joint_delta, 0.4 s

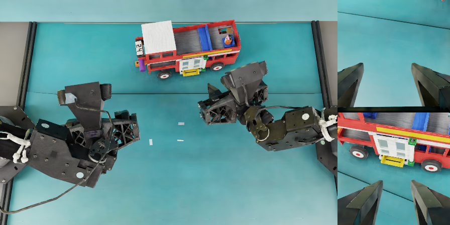R joints 7 2 40 107 -55 -57, 124 -100 143, 76 35 -56, 40 -92 -3, 29. L joints -16 2 22 36 87 -124, 31 158 180, 63 11 -77, 16 -99 -1, 53. Camera -149 8 809, 29 1 -96, 0 -100 -1

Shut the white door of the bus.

R507508507504501498501 L500500500500500500499
